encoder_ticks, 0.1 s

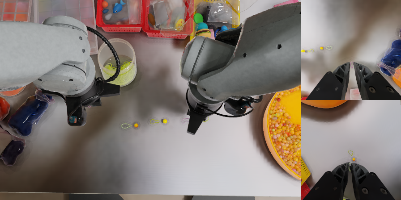R joints 18 -66 -53 -114 -66 -40 15, 313 -102 45, 0 -1 -100, -88 48 0, 7. L joints -18 -59 50 -107 16 -21 -44, 346 129 55, 0 0 -100, 11 99 0, 8. Camera 102 19 827, 29 -3 -96, -9 -100 0
2256,1302,1440,756,1300,1597,2221,7,1845,1381,2616,826,2234,1812,1543,8

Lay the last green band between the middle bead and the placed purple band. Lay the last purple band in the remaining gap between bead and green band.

2226,1244,1460,774,1268,1595,2208,0,1842,1378,2620,827,2281,1770,1565,0
